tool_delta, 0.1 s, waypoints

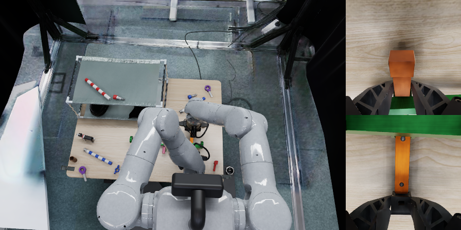R 102 1279 448, 0 100 -2, -100 0 8, 24. L 92 1280 326, 4 88 48, -100 0 8, 20. Camera 1304, 0 92 38, 100 0 0

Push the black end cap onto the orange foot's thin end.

R507501500500500499487 L500500501500500500487
